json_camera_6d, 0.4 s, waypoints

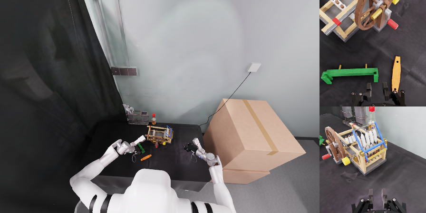R 240 359 1165, -62 -22 76, 74 -48 47, 17. L -182 409 1159, 38 37 85, 61 59 -53, 24. Camera 1213, 3 -69 -73
{"right": {"position": [0.240, 0.359, 1.165], "rotation": [-0.257, -0.853, -0.454, 0.742, -0.475, 0.472], "gripper": 0.017}, "left": {"position": [-0.182, 0.409, 1.159], "rotation": [0.695, -0.719, 0.003, 0.610, 0.588, -0.532], "gripper": 0.024}}

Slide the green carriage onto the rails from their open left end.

{"right": {"position": [0.240, 0.359, 1.165], "rotation": [-0.258, -0.853, -0.453, 0.743, -0.475, 0.472], "gripper": 0.017}, "left": {"position": [-0.172, 0.418, 1.179], "rotation": [0.694, -0.720, 0.000, 0.609, 0.587, -0.533], "gripper": 0.023}}
